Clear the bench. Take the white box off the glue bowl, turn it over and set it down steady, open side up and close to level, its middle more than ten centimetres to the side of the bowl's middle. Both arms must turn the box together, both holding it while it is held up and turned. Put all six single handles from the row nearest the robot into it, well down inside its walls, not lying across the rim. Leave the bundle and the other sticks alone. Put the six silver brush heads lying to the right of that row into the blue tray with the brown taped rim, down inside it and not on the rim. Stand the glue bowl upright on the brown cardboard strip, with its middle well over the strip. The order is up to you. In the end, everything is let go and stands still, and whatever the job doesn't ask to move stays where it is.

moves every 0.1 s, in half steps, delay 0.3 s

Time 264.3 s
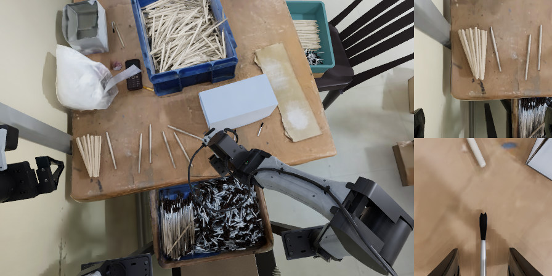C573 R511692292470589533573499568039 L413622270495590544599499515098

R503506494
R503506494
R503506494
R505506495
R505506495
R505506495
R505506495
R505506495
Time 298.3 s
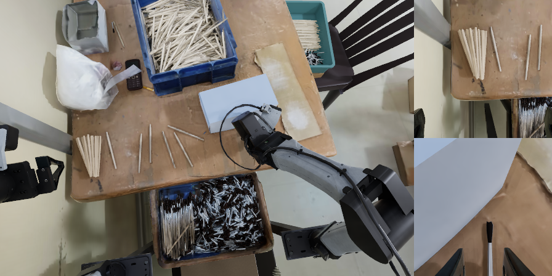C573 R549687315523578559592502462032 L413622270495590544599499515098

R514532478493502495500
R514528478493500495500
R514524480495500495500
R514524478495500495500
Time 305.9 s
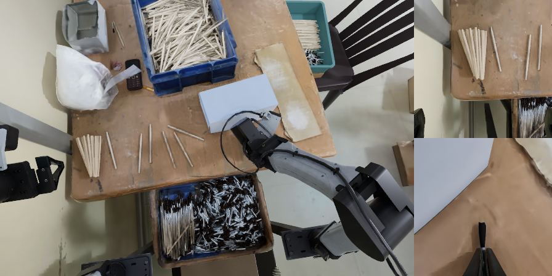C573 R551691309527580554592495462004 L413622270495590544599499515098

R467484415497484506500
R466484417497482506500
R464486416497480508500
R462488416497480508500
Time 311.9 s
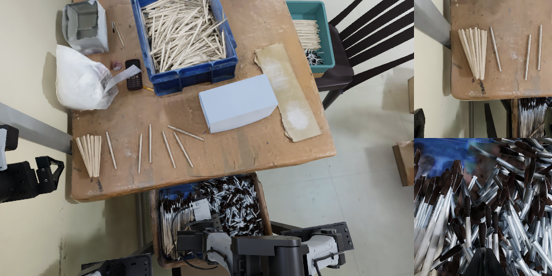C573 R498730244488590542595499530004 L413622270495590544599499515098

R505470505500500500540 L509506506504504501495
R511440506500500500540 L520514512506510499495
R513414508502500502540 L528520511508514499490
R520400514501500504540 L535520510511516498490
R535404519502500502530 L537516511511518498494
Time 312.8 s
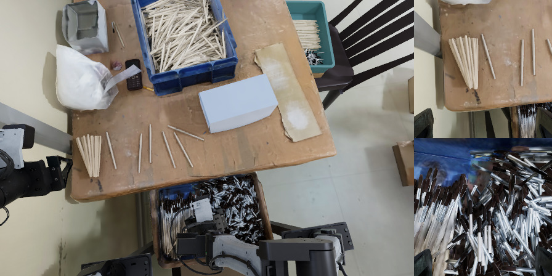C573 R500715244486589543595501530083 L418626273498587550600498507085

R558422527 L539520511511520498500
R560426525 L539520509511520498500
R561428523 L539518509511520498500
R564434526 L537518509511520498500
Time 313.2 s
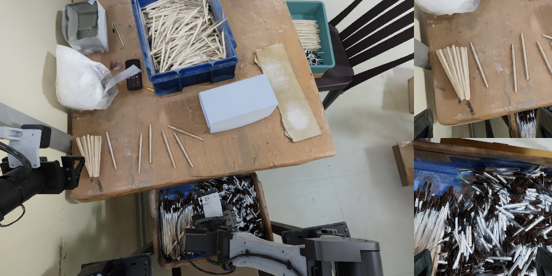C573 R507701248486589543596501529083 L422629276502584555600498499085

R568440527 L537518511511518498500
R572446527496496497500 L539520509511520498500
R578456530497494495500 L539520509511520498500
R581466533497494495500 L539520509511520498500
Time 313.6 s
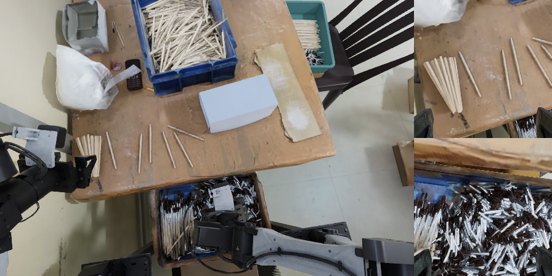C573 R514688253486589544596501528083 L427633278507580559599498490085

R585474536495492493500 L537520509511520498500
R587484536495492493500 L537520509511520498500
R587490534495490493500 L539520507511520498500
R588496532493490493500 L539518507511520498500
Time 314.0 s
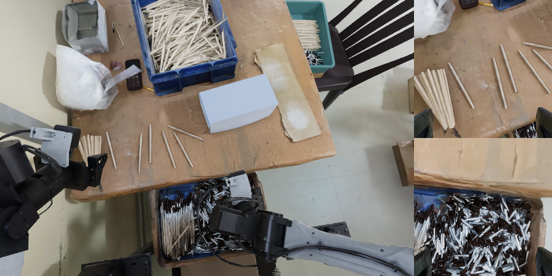C573 R525679259486588545596502527083 L432636281513577563598499482085

R562486517500476498500 L543522510511522498500
R534474502508462501500 L548526513513524498500
R520468500513450504500 L552530514514526499500
R517470509515448507500 L553532512514528499500
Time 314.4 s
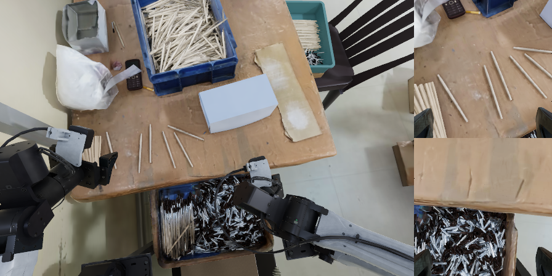C573 R537674268486588546597502526083 L437639284518573566596500473085

R521482518517446505500 L551532511513528498500
R519490520518444503500 L551532511513528498500
R518500522516442501500 L552536514513528498500
R514504521518438503500 L552544514511528498500
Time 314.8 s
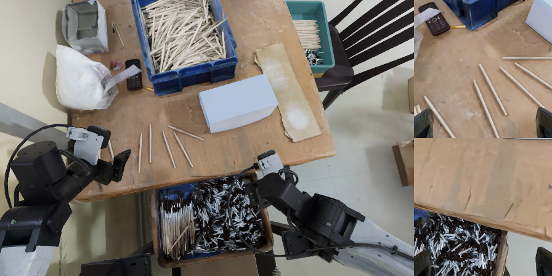C573 R540666272472581551591504542083 L444644288527566570593503462085

R511508518517436505500 L553548512508530499500
R506508513519434508500 L553546512508530499500
R500508512519432509500 L555544512508530499500
R498512512518430511500 L555546510508528499500
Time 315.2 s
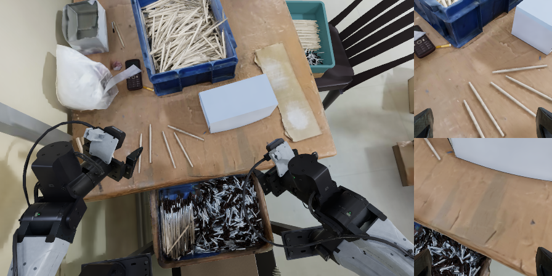C573 R545662281460573555581501558083 L451647292536558573587507452085

R496514511520430514500 L553546510508528499500
R494508511521432516500 L551546509508528499500
R494500511525432519500 L551546509510530500500
R493488517529434521500 L553548508510530500500
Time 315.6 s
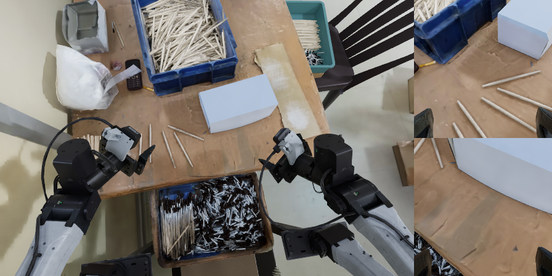C573 R548663290445566551566497575083 L459652296545552572580511441085

R493470527534436525500 L554548506508530499500
R496462532538436527500 L552548505508530499500
R498462532538438527500 L552546505510530500500
R501464531540440528500 L552548505510530502500
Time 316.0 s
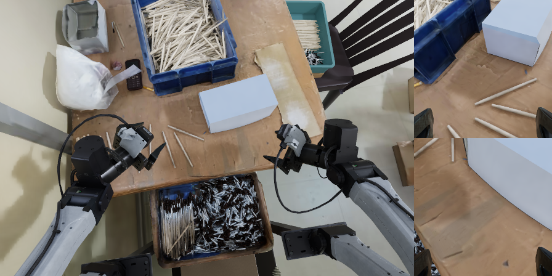C573 R551668295430561538545496589083 L466657300554546570572517433085

R504462535544442528500 L554548504508530501500
R507460540547444531500 L552546505510530500500
R514462557546456527500 L551538509510524500500
R521462573546470525500 L551534511506520499500
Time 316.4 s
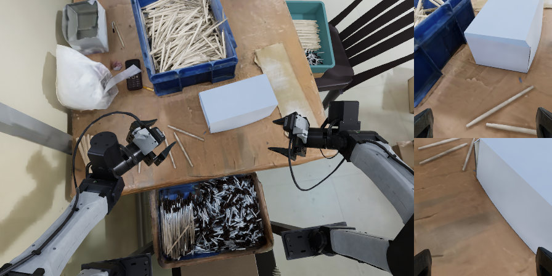C573 R552667302417552521521492598083 L473663303563541566563522426085

R522464567539482519500 L545522512506514501500
R526474568529490518500 L541514520506510499500
R527482572521494516500 L540514524506508499500
R532488581516498515500 L542520526504504499500
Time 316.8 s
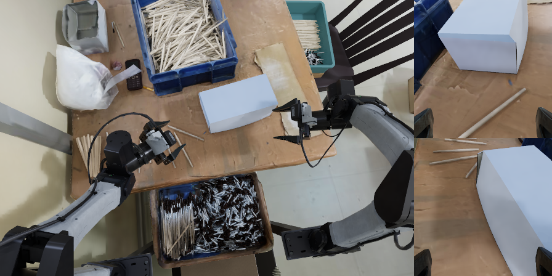C573 R555666311411544508501483599083 L481671305570539560555525420085

R525488553512500512500 L527516517
R522500549510502512500 L525518519
R524514549508502514500 L526520525
R526528556504502513500 L532526526
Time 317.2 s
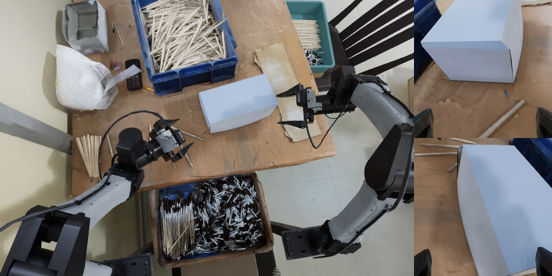C573 R559667323409542507497476597083 L487674307573537558551527418085

R521522538502502513500 L523522520
R514518523504502513500 L519516520
R510514514506504511500 L516512521
R508516512506504511500 L519514520
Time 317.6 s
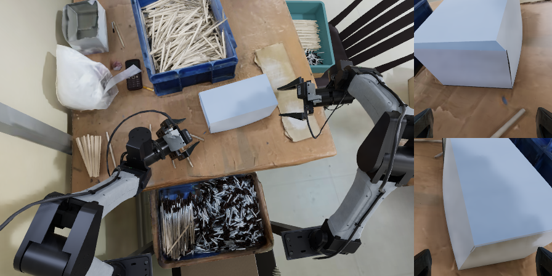C573 R562672331409541507496475597083 L491678309573537557551527418085

R509518508502504513500 L515514517
R508518503500504512500 L514510515
R507514505500504512500 L512506514
R508508503500504512500 L512506514
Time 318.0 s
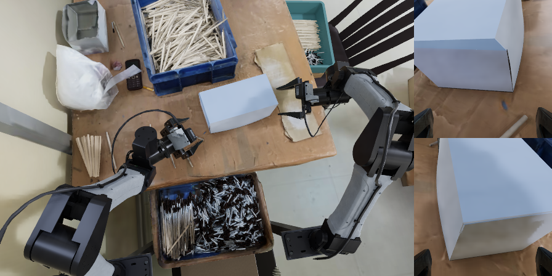C573 R563677334409541507496473596083 L494681310573537558551527418085

R508506503500504512500 L512508514
R507506505502504513500 L512508514
R509504508504504513500 L510508512
R509498506504504513500 L508504512
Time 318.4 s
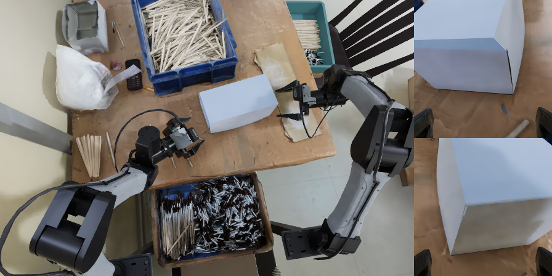C573 R563681334409541507495474597083 L495682311573537558551527419085

R508492503502504513500 L506502511
R508488501502504513500 L506502509
R506488503502504513500 L504502509
R506488503502504513500 L504502509
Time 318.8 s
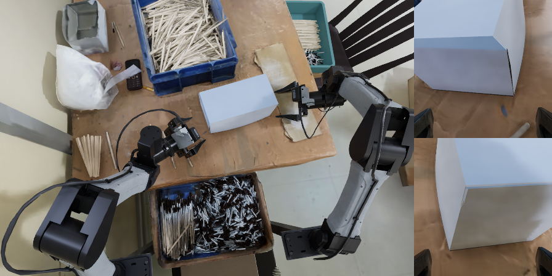C573 R563684334409541507495474596083 L496683312572537558551527419085

R506488503502504513500 L504502509
R508488503502504513500 L504502509
R508488503502504513500 L504502509
R506490503502504511500 L503502505
R504490503502504511500 L504500503
R502490500501502508500
R502490500501502508500
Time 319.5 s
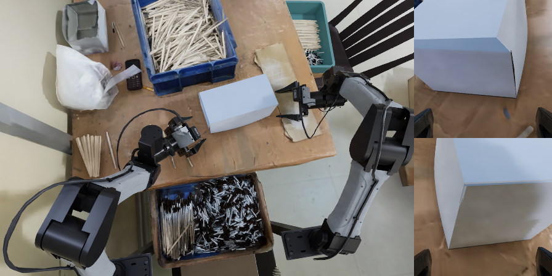C573 R564683335409540508496473596083 L496683313572537558552527419085

R504492501502502509500
R502492500501502508500
R502492500501502508500
R502492500501502508500
R502492500501502508500
R504492501501502508500
R502492500501502508500
R502492500501502508500
R502492500501502508500
R502492500501502508500
R502492500501502508500
R504492501501502508500
R502496500499502506500
hold
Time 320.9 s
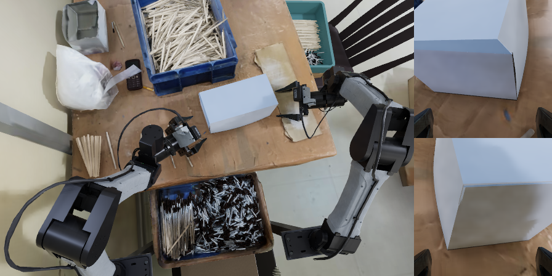C573 R564683335408539508497473596083 L497683313572537559552527419085

hold
hold
hold
hold
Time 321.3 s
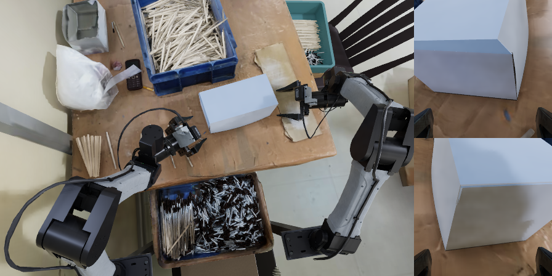C573 R564682335408537509498472596083 L497683313572537559552527419085

R493500495 L519500508
R483500491 L541500518
R468500486 L552502518
R455496478 L548506515
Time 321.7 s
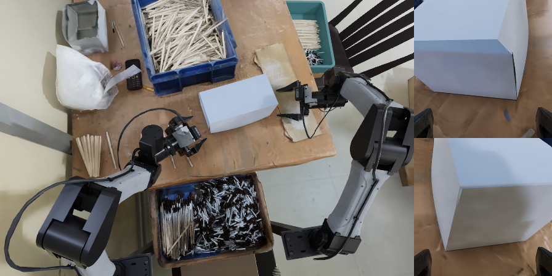C573 R564682335407537509499472596083 L497683313572537559552527419085

R447480476 L537504509498500502500
R442474473494496501500 L536500504498504500500
R452474475491496502500 L531494496500508498500
R460472476493494505500 L535490486503514496500
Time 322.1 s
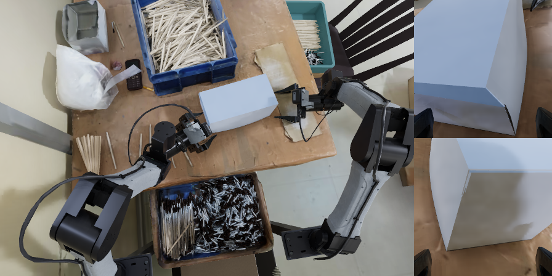C573 R562685335407536511500471596083 L506682316573535558551528419085

R454472473495490505500 L541486475503518496500
R452472473497490506500 L546482472503522494500
R450472473497488506500 L550480469505524495500
R448472472497488506500 L555476465505528493500
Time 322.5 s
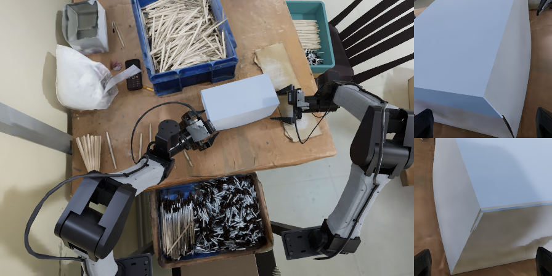C573 R559685333407536511501474596083 L507682318572535560553529420085

R444472472499486506500 L560472462506530491500
R444472472499486506500 L565468457508534491500
R444472472499486506500 L565470457508534491500
R444472473501486506500 L565470457508534491500
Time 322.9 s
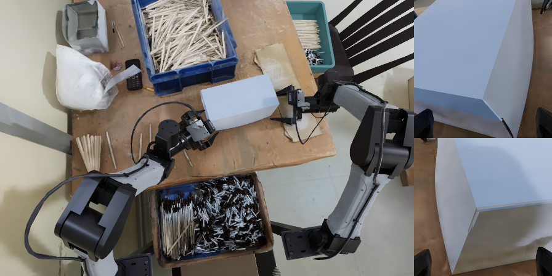C573 R559685333407535510501476597083 L507682318571535561553529420085

R444472473501486506500 L565472457506534491500
R443472475503486507500 L563474457505534493500
R443472475503486507500 L563474457505534493500
R443472475503486507500 L565472457505534493500
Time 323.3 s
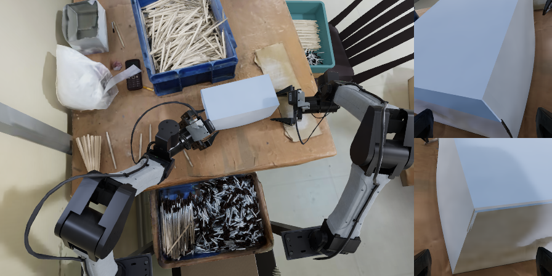C573 R559685332407535510502477597083 L507681318571534561553529421085

R443472475503486507500 L565472457505534493500
R443472475501486506500 L565472457505534493500
R443472475501486506500 L565472457505534493500
R443472475503486507500 L565472457506534491500
R443472475503486507500 L565472457506534491500
R443472475503486507500 L563474457505534493500
R443472475503486507500 L565474457505534493500
R443436479505486507477 L564434459510534492476
R444400482506486509477 L562396462512534490476
R443366488508484510488 L564360461512536488488
R440380495515484509500 L569364458517538487500
R441370499521486508500 L566348459519536485500
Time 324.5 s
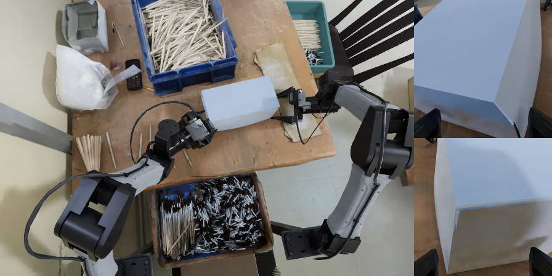C573 R560684332407535509502480598068 L506681319570536562555529421068

R441384487502488511500 L566366453506536481500
R440386483490490512500 L564372449497536473500
R441396479479492516500 L565382445488536465500
R442408475470496517500 L566392441479536460500
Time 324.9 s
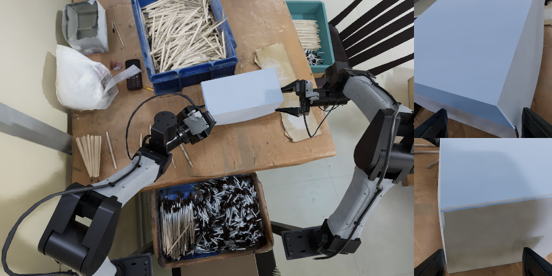C573 R560671333407535509502481598062 L506670320570536562555529422061

R444420472466498518500 L566394439475534457500
R445430468462500518500 L566394437474532455500
R447432466461502515500 L567392433474530455500
R448432464459502513500 L565390433474528455500
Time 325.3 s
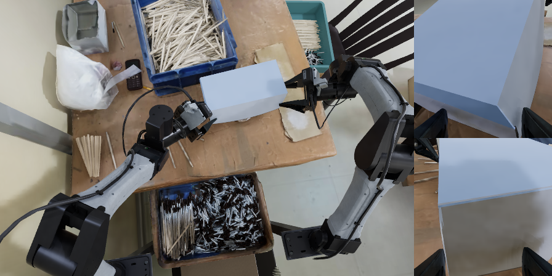C573 R560661332405531506505497600061 L506663320573535559558514420061

R449430458455504512500 L566394429471528456500
R449436454453506512500 L566404427469528458500
R452444451450506509500 L565412424467528459500
R452448451448506509500 L565416424464528463500
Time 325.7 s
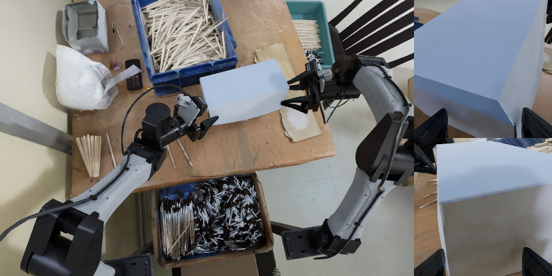C573 R560656330404527506511519598061 L507658318576532556562490422061

R454452449446506506500 L565418424464526465500
R454454449446508504500 L564416426464524465500
R455456447447508502500 L566414431465522467500
R455460445445506500500 L563412432465520469500
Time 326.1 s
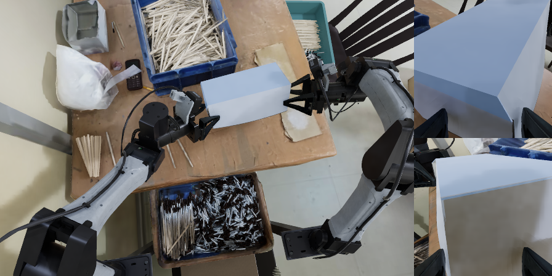C573 R560652326404526508519542589061 L507654315579532552561465429061

R456464443441504499500 L563412434467520472500
R455466445443504500500 L563414434467520472500
R457468445443506500500 L563416434464520473500
R457468445445506498500 L563420434464520473500
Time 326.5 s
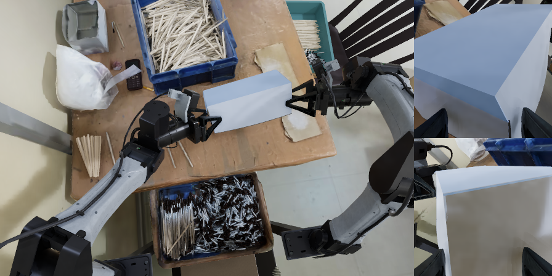C573 R560649323405530510527562574061 L508653312580536548560443444061

R459468448445506498500 L563420434464522473500
R458468450445506500500 L563422434464522473500
R458470452445506500500 L563426434464524473500
R458470454449506501500 L561430434465524471500
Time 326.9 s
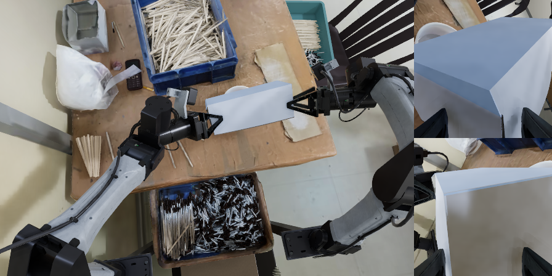C573 R560648319407536508535578552061 L509651310579543543559428464061

R459470456451508501500 L561436434463526471500
R461472458451508501500 L561440434461526470500
R461476458449510503500 L560446438459528468500
R462480463449510503500 L560450440459528468500
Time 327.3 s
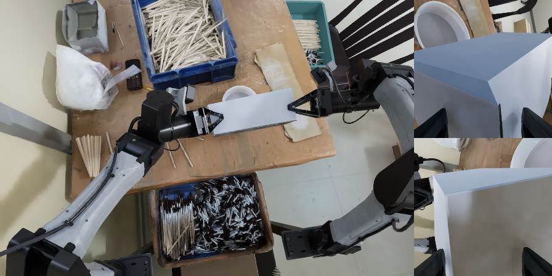C573 R561648315409541505541588525061 L509650308579548538556419484061

R464482463449512503500 L560454440457528468500
R464482463448512505500 L560454440457528468500
R464484463448514505500 L557456441457526468500
R466486465448516507500 L555458443455526467500
